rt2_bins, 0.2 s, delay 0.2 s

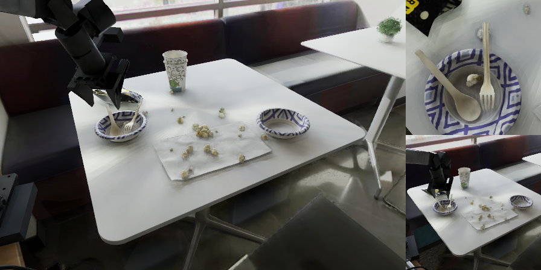R 254 176 127, 24 35 -90, 84 -54 1, 74. Camera 318 -465 443, 24 78 -58, 95 -31 -2

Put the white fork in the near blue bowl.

0 128 128 128 128 128 128 0
